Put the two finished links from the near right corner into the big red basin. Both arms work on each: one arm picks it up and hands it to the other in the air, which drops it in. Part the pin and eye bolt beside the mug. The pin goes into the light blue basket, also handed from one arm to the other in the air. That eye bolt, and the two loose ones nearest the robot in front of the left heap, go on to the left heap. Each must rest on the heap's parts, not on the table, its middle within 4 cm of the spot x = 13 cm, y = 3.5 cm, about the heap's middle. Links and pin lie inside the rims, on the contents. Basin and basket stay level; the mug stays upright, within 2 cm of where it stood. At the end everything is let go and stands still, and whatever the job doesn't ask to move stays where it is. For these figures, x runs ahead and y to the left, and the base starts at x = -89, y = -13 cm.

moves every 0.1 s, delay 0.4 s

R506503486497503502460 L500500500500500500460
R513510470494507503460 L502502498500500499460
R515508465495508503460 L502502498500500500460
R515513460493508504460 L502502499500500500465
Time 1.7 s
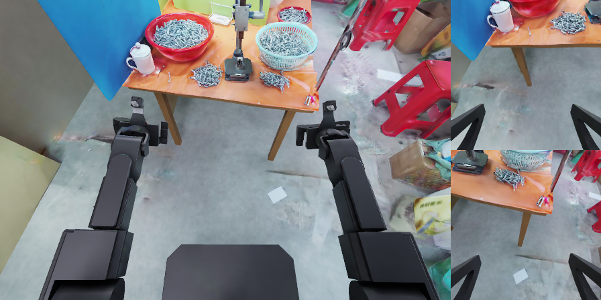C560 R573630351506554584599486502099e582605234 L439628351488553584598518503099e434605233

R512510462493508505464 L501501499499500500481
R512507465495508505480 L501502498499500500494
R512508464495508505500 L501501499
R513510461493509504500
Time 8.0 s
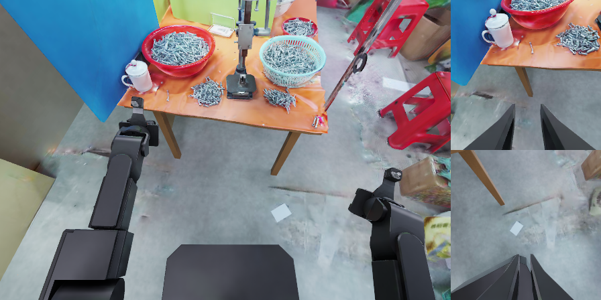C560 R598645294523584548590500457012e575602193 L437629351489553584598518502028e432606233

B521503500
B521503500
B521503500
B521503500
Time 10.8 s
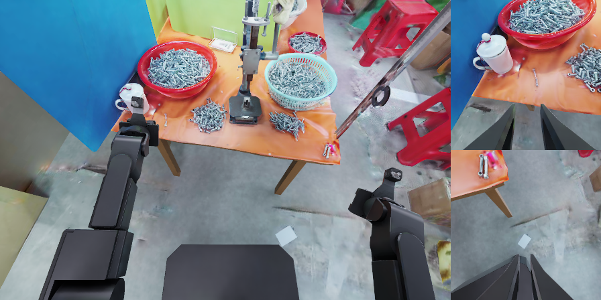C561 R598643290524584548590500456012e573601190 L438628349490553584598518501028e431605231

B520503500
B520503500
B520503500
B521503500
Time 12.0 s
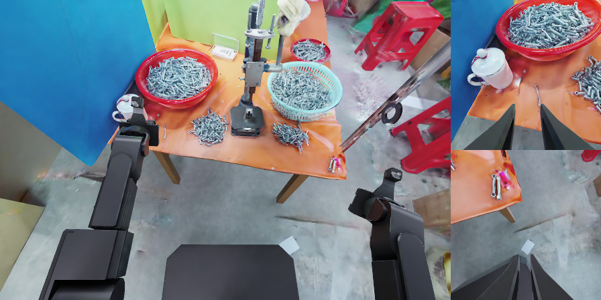C560 R596646295523584548590500457012e572604195 L435631352489553584598518502028e430608234

B520503500
B520503500
B521503500
B521503500
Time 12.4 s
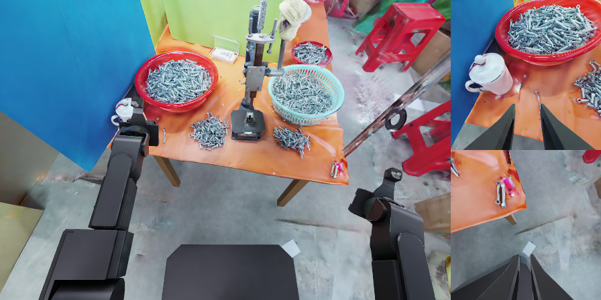C560 R600642292524584548590500456012e576600192 L440627350489553584598518502028e434604232

B521503500
B521503500
B521503500
B521503500
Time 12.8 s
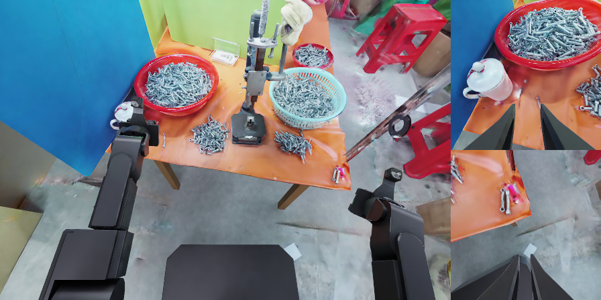C561 R598645292523584548590500456012e575602192 L438629349489553584598518502028e432606232

B521503500
B521503500
B520503500
B520503500
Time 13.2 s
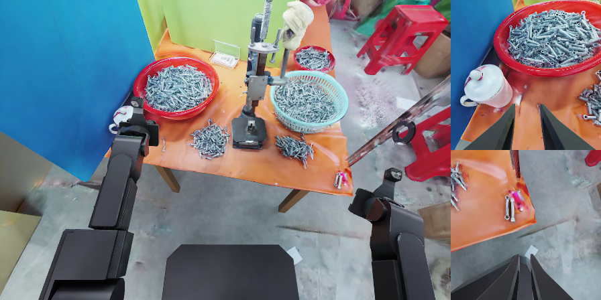C560 R601644295524584548590500456012e577602195 L441629354489553584598518501028e435606236

B520503500
B521503500
B521503500
B521503500
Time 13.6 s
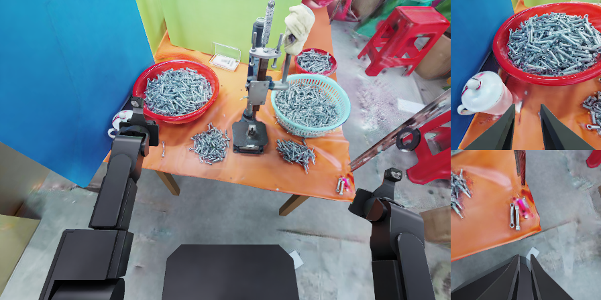C561 R596645293524584548590500456012e572603193 L436630351489553584598518501028e429607234

B521503500
B521503500
B521503500
B521503500
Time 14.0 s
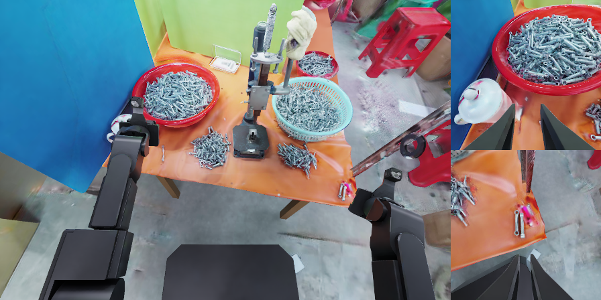C560 R599643287524584548590500456012e575601187 L438628345489553584598518502028e432605228

B521503500
B521503500
B520503500
B515502500
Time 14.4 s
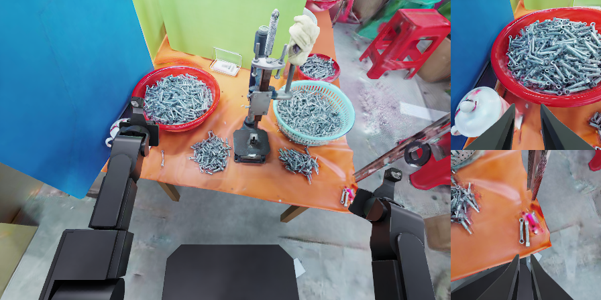C560 R596646289524584548590500456012e572604189 L436631346489553584598518502028e430608229

B510502500
B506501500
hold
hold
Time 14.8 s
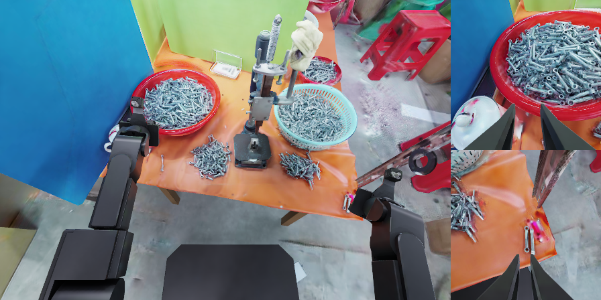C560 R597645292524584548590500456012e574603192 L437630350489553584598518502028e431607233

hold
hold
R505513500
R508524500501501500500
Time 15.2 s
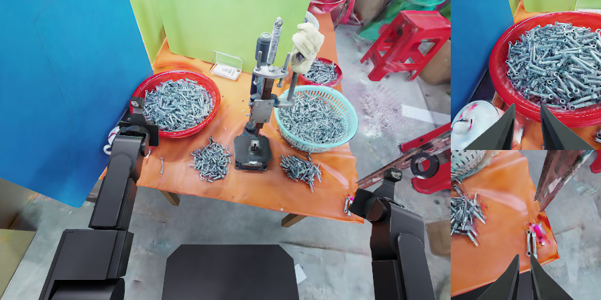C560 R599644293524584548589500455012e574601193 L439628352490553584598518501028e432606234

R509528497
R506526498497501501500
R503521502
R502519503
R501515506
R500512506
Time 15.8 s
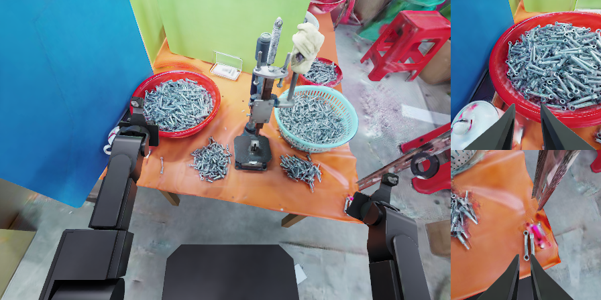C560 R600650292525584549589500455012e574602193 L439628352490553584598518501028e432606234

R500511506
R500510506
R500509506
R499509506
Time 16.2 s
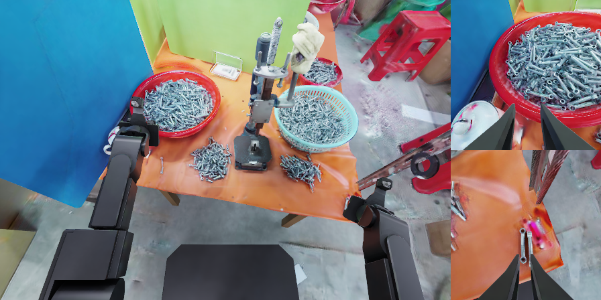C560 R601657292525584548589500454012e574602194 L439628352490553584598518501028e432606234

R499508506
R499505506
R499502506
R499501506
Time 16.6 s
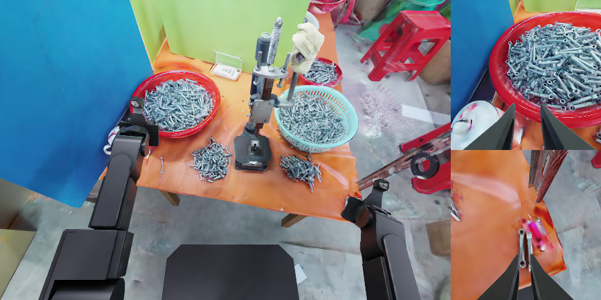C560 R602659292525584548589500454012e574602195 L439628352490553584598518501028e432606234

R499501506
R498501505
R499501502
hold
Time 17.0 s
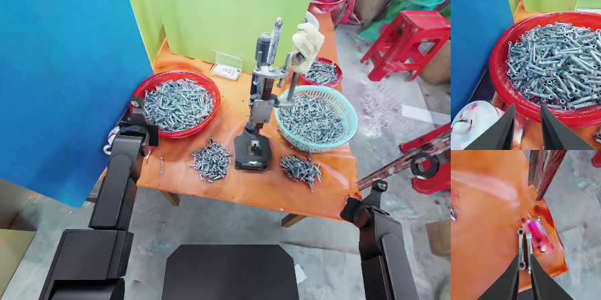C560 R602661292525584547589499454012e574602195 L439628352490553584598518501028e432606234

hold
hold
hold
R501502502
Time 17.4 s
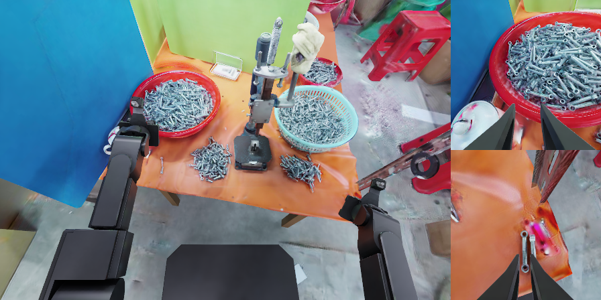C560 R601661293525584548589500454012e574603196 L439628352490553584598518501028e432606234

R501505503
R501507503
R501507502
R501505501
R501505501
R502506500
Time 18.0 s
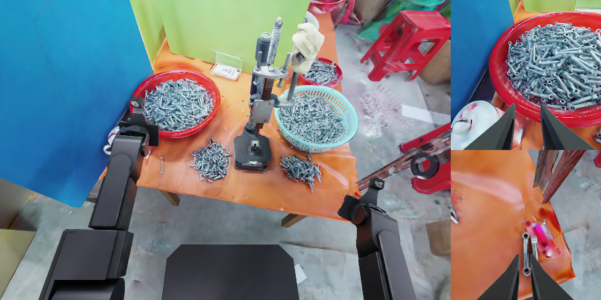C560 R601663294524584548589500454012e574603197 L439628352490553584598518501028e432606234

R502506499
R502505499
R502503500
R501503500
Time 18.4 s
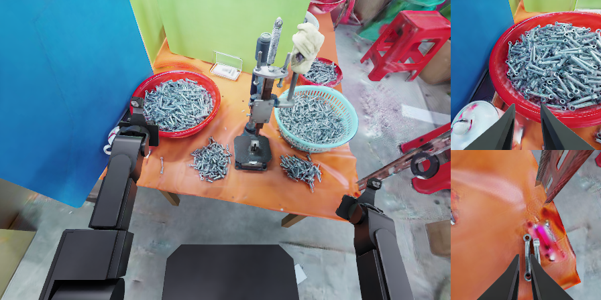C560 R601665295524584548589500454012e574603198 L439628352490553584598518501028e432606234

R501504500
R501504500
R501504500
R500500500
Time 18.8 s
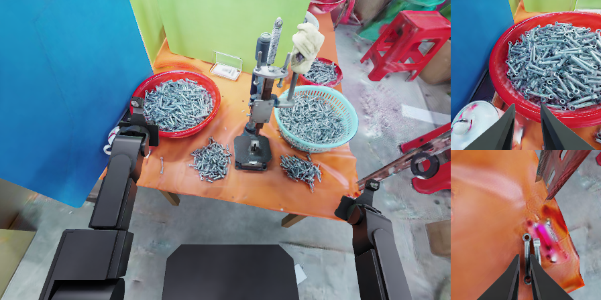C560 R601667295524584548589500454012e574604199 L439628352490553584598518501028e432606234

hold
R500499500
R500498500
R501497499
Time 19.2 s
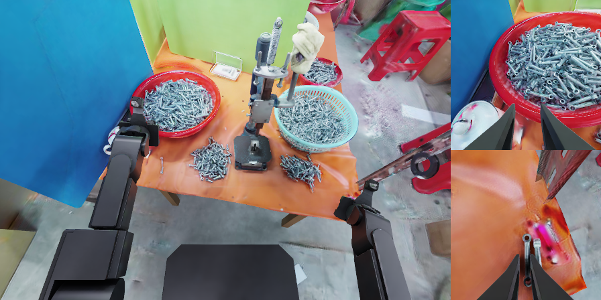C560 R601667295525584548589500454012e574604199 L439628352490553584598518501028e432606234

R500497499
R501498499
hold
R501499499501500500488
R501498499501500500488
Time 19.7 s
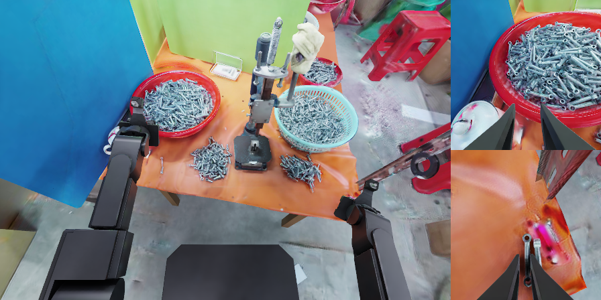C560 R601667295524584548589500454012e574604199 L439628352490553584598518501028e432606234

R501499498
R501499499
R501499500
R500484499502498501496 L510500493498502496500
R499468498504496503496 L521500487497505493500
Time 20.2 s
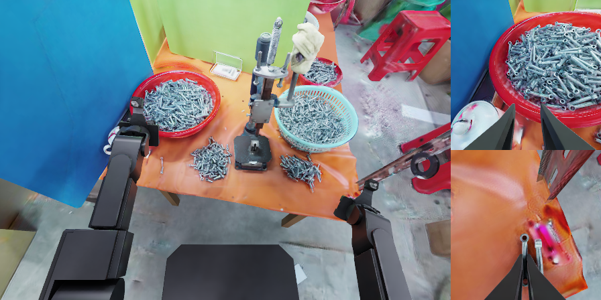C560 R601667295524584548589501454005e574604199 L439628352490553584598518501028e432606234

R501458498506495504496 L526497483497506491500
R507470496505497501496 L518500485497503494500
R495476500506495503496 L520498484497504494500
R477480501508492507496 L528498481496506491500
R479482500507493506496 L526498480497505492500
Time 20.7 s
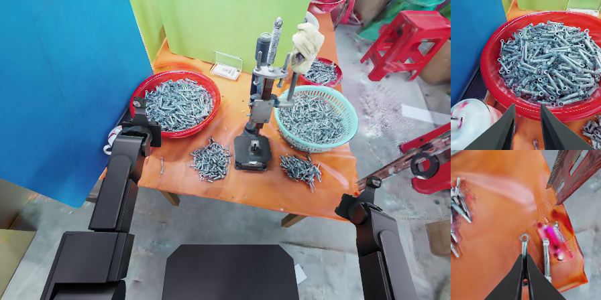C560 R598660296517584552591507458005e575603197 L444629350496556583599511497028e433606233

R474490500506493506496 L527499480496505492500
R468494504507492507496 L529498480495506491500
R464497503506492508496 L528497481496506492500
R463499502506492508496 L528498480496506491500
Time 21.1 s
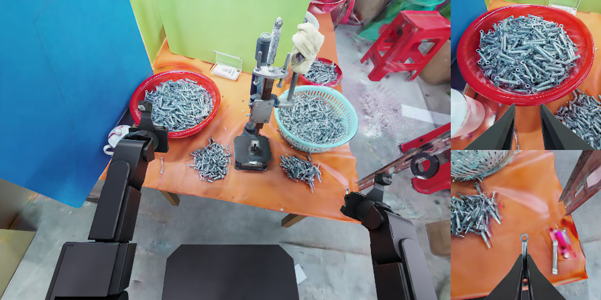C560 R595652297508580560593515467005e577601192 L451628345506560580600502491028e434606230

R459499502507492509496 L529499479496506490500
R459501501506493509496 L527499480496506492500
R459503500505493510496 L528499479496506492500
R457503500505492510496 L529498479496506491500
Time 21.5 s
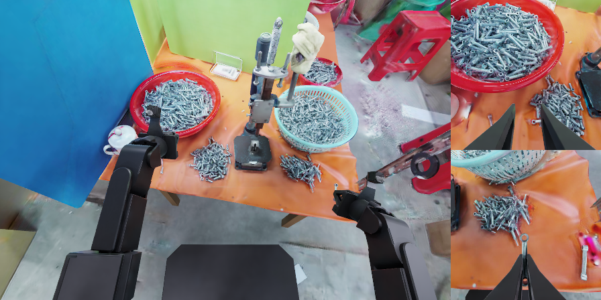C560 R583647299493572569594527481005e577600190 L463628337521564574598488483028e438607225

R461506499504493509496 L528499479495506491500
R460505501505493510496 L528499479495506491500
R458504503505492510496 L528498479496506491500
R460505503504492510496 L528499479496505491500
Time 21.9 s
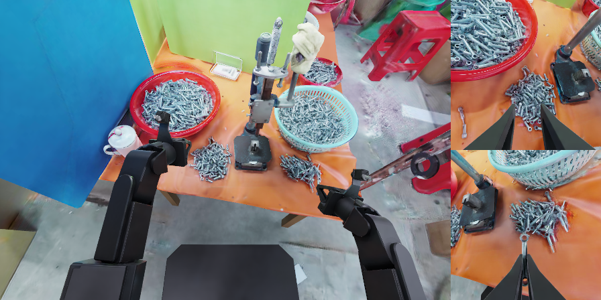C560 R569644303478562575592538496005e576600190 L474628330534565568594474477028e440608222

R460503505505493510496 L528500479495506491500
R459500509507493510496 L529499479495506491500e502499492
R459500508506493510496 L527498480496506492500
R459502507505492510496 L528501479496506492500
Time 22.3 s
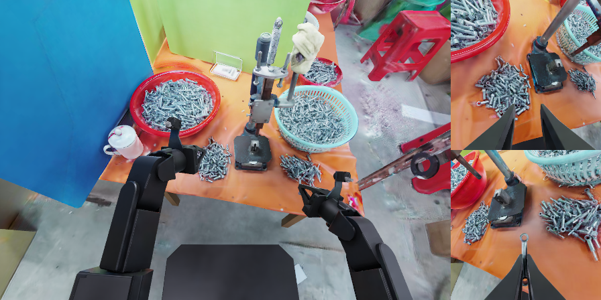C560 R555643303462552576587547511005e576600191 L484627323548564560588461472028e443608219

R458501507506492510496 L529504481495505491500
R460501507505492509496 L532505482495506491500
R460501507505492509496 L531515490495504495500e502501504
R460500508506492509496 L528524497496502498500e500501510
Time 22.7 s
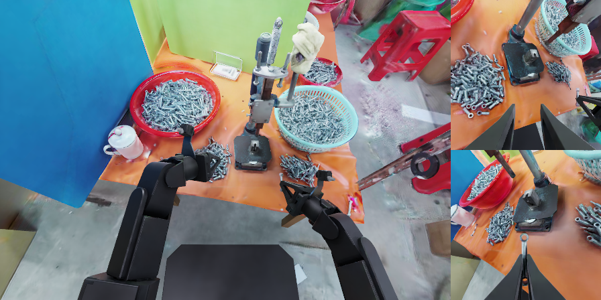C560 R543642305450541576581554524005e575602195 L494627317559561553581450468028e445608217

R462501508505493508496 L526524499497503499500
R473503505502496505496 L514516503
R485504501499498503496 L513510507
R492504500 L513510508e497501516
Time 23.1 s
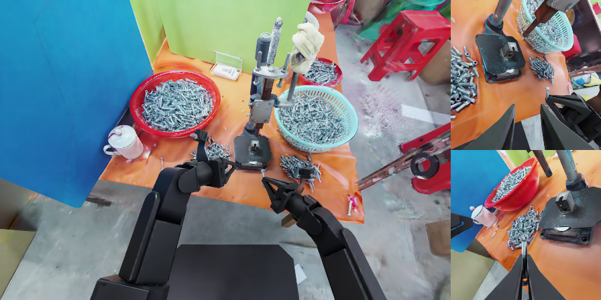C560 R528640308436524572569559541005e575604202 L507628312569556546572440466028e449608216

R494502501 L513511507e494501517
R494501501 L509510505
R494501501 L501511505
R494501501 L500510505
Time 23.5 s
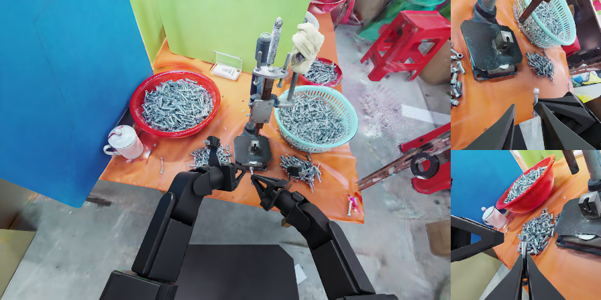C560 R521640309431519570564561547005e574606207 L514634312570556545571438467028e450609218

R494500501 L502508505
R495499501 L503507505e491500513
R498500501 L503507505e490499514
L501506503
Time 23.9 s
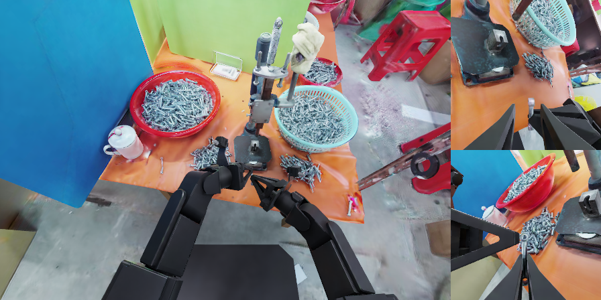C560 R521640309431519570564561547005e574606207 L518637313570556544571437467028e450609222

L496506504
L496505502
L495503503
L495502503
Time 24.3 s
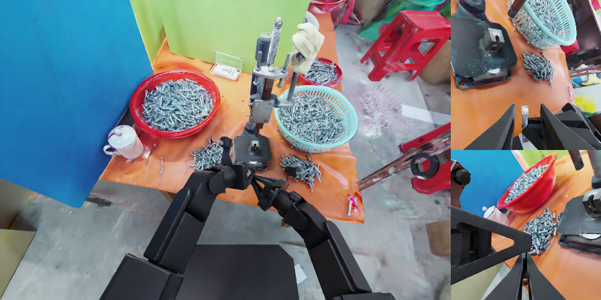C560 R520640310430518569563562547005e573606207 L521638314571555544570437466028e449609225

L495502503
L496502502
L498502501
hold
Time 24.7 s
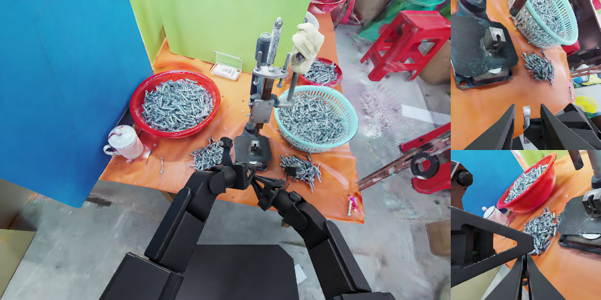C560 R520640310430518569563562547005e573606208 L521639314570556544570437467028e449609225

hold
hold
hold
hold
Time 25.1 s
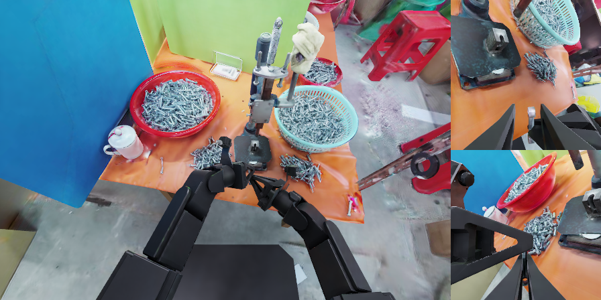C560 R520641310430518569563562547005e573606208 L520640315570557544571438466028e448609226

hold
L500500500500500500471
L500500500500500500471
L500500500500500500485
L498500500500500500494
L498500500500500500494
L498500501500500500494
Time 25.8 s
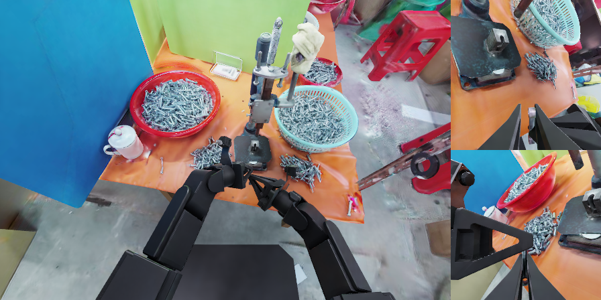C560 R520641310430518569563562547005e573606208 L521640315570557544571438466011e448609226

R500498500501501500518
R500499500500501500518 L498500501
R500501499500500500515
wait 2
L502500499
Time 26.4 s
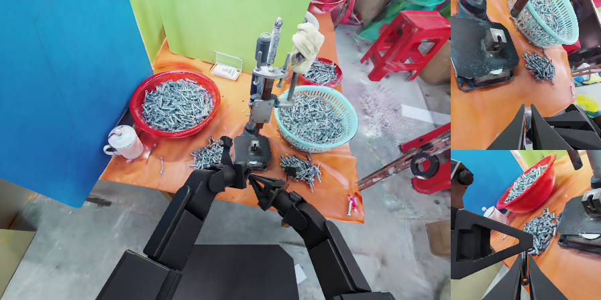C560 R520641310431518570563562547013e573606208 L521640315570556543571438465006e448609227

L502500499
R510498489
R521495479 L502500499
R530492473499501499500
R528499481499501497500
R530499488498503495500 L490490496499499504494e491499497
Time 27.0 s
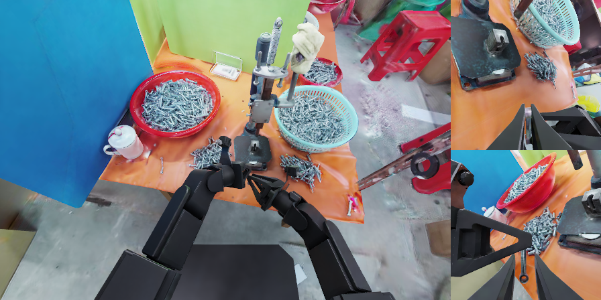C560 R520641310431518570563562547021e573606208 L520640315570556544571438466006e448609227

R533499490495505493500 L479481492497497507494e487498492
R540497488495506492500 L476468492501498507494
R539501488494506491500 L476475503501498508494
R536501494493507491500 L474485513499497508494
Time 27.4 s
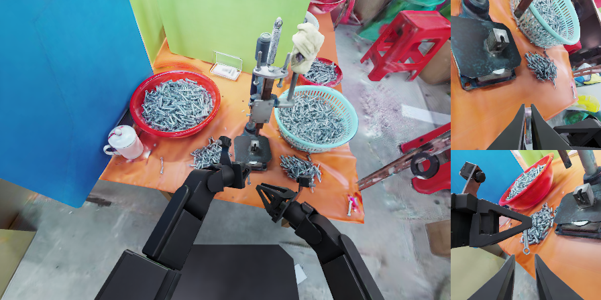C560 R526639302431519570563563546021e576603199 L519640315569558543572439468006e447609226

R533498497494507492500 L472488523499497509494
R533499496495507492500 L471485535501497509494
R533501495494507491500 L473486538502497508494
R533501494493507491500 L473493535500496508494
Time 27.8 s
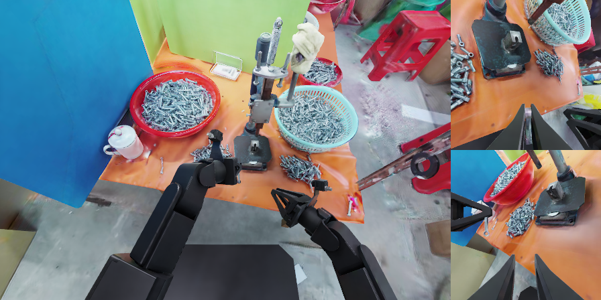C560 R538641298439532572573560534021e579600192 L511634314561567541579445473006e444608227

R533500494494506491500 L472499532498496509494
R533500495494506491500 L471499532498496509494
R533501495493507491500 L472497534499497509494
R534500495494507490500 L471498534499497509494
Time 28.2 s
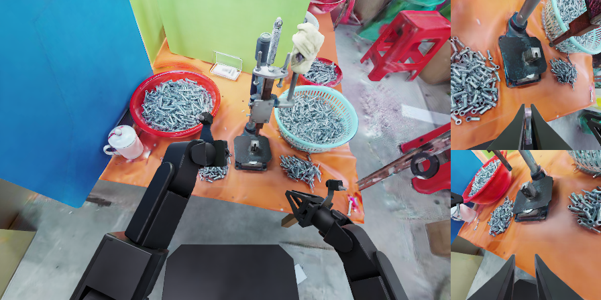C560 R549642297451545574581555520021e579598188 L502630325552574542585453477006e442607236

R533500494494507491500 L471499533498496509494
R532501494493506492500 L471499532498496509494
R532501495493506491500 L471498533498496509494
R533500495493507490500 L470498533498496509494
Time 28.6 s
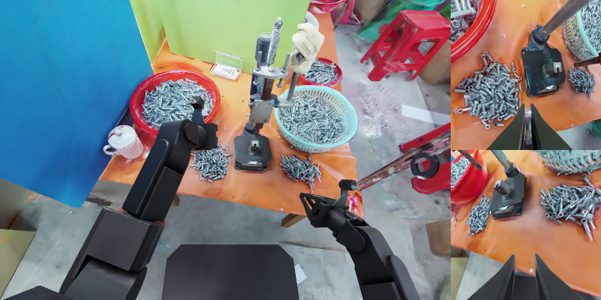C560 R560643296463557573588548506021e578597185 L493629337542581541591462481006e439605248

R533499496494507491500 L471497532498496509494
R532498497494506491500 L471498532497496509494
R533500497493507491500 L471499532497497509494
R533498499495507491500 L471500532498497509494
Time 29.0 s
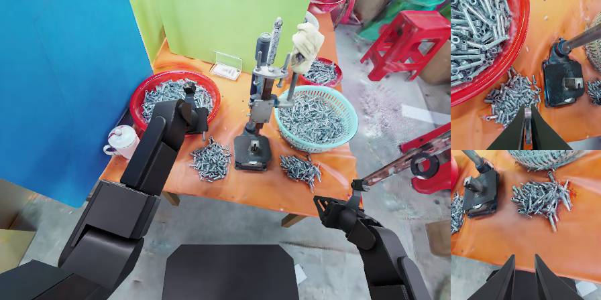C560 R571646294477569569592538493021e578597184 L484629348532586540595471487006e437601259

R533498499495506491500 L471505530498497509494
R533497501494506491500 L473511529498498508494e491479528
R535495503495506491500 L474513528497498507494e493478528
R535498505495507491500 L474519525497498505494
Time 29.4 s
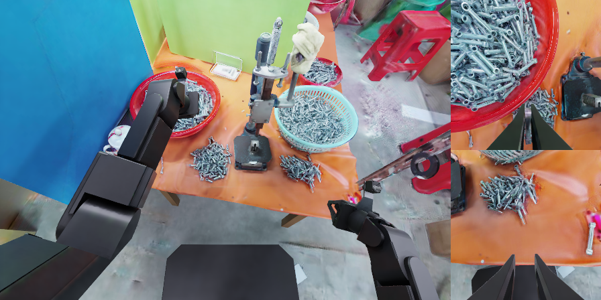C560 R581648290492578562594526480021e578597184 L474627361521590538598481492006e435595270

R535503503494507490500 L477524523499499503494
R531506503495506492500 L481528516498499501494
R524506501496504495500 L487521509497499501494
R517512502497502497500 L494509503
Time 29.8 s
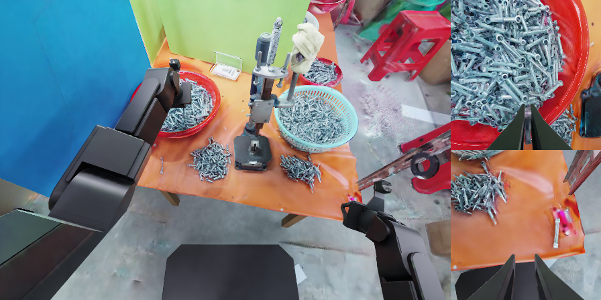C560 R592649288506584553594513469021e579597186 L466631372512592537599489495006e434587281

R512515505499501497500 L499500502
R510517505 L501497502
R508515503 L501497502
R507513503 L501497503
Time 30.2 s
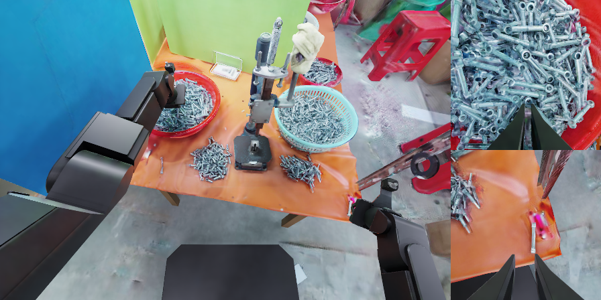C560 R599652288516586548593504462021e580599189 L459639378510593535600491496006e434583286

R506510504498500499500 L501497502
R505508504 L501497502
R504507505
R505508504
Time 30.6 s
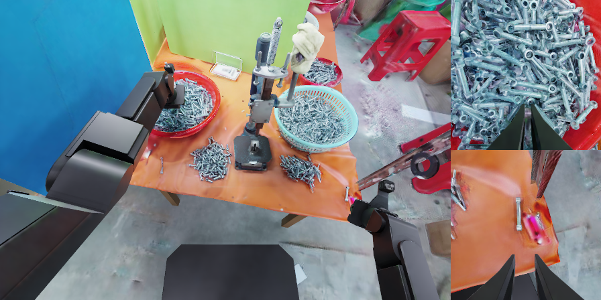C560 R602657289518586547592502461021e580599191 L459639378510593535600491496006e434582286

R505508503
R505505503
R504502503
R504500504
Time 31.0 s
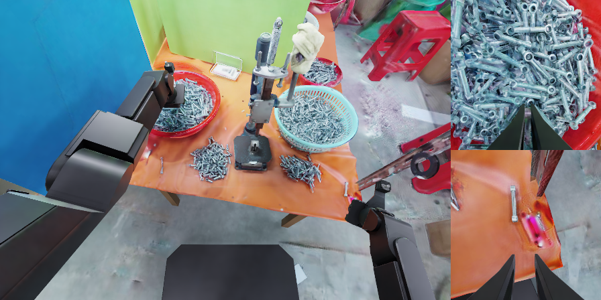C560 R602660290518587546592502460021e580600193 L459639378510593535600491496006e434582287

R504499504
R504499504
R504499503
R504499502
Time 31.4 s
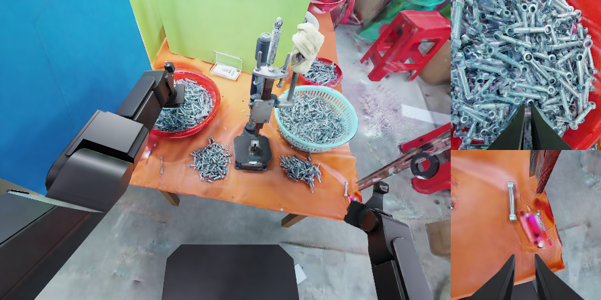C560 R602662290518587546592502460021e580600194 L459639379510593535600491496006e434582287

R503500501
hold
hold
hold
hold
